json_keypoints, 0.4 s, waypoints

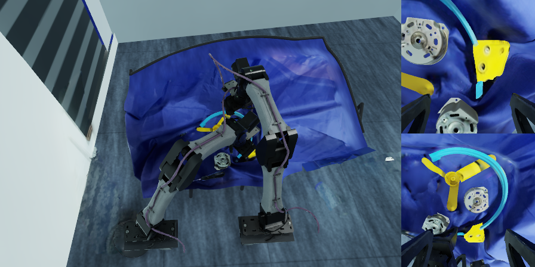R 435 -137 227, 19 8 -98, 46 -89 2, 75. L 326 -163 100, 22 -27 -94, -77 -63 -1, 81. Camera -129 33 992, 51 -2 -86, -5 -100 -1
{"right": {"points": [411.7, -146.7, 344.6, 413.0, -95.0, 226.4, 456.4, -179.2, 228.1]}, "left": {"points": [298.8, -130.9, 212.1, 286.6, -194.8, 99.3, 364.9, -130.9, 99.9]}}

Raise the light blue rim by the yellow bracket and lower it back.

{"right": {"points": [411.9, -146.4, 344.6, 413.4, -95.1, 226.4, 456.4, -178.6, 228.0]}, "left": {"points": [301.9, -159.8, 193.1, 282.7, -220.1, 79.5, 365.4, -163.5, 79.7]}}
